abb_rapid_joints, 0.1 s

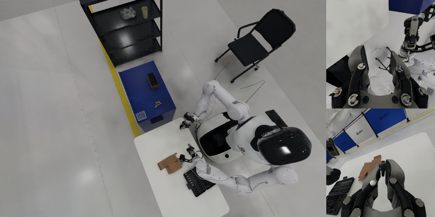R joints -55 -11 3 -105 4 -5 -67, 380 -365 196, 99 14 2, 13 -86 -49, 10. L joints 22 -89 -28 -65 -10 28 -60, 403 -184 209, -14 -74 -66, -15 -64 76, 42. Camera 641 -246 1531, -15 -27 -95, -88 48 0
T_ROB_R: MoveAbsJ [-55.3,-10.6,3.2,-105.2,3.9,-4.7,-67.0], vmax, fine, tool0;
T_ROB_R: g_MoveTo 9.8;
T_ROB_L: MoveAbsJ [22.5,-88.9,-28.2,-65.0,-9.7,27.6,-60.4], vmax, fine, tool0;
T_ROB_L: g_MoveTo 42.2;

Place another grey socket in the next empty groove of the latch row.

T_ROB_R: MoveAbsJ [-59.5,-16.7,6.0,-102.4,1.4,-4.2,-71.9], vmax, fine, tool0;
T_ROB_R: g_MoveTo 2.0;
T_ROB_L: MoveAbsJ [25.5,-91.3,-30.2,-65.3,-11.2,30.2,-56.9], vmax, fine, tool0;
T_ROB_L: g_MoveTo 43.3;
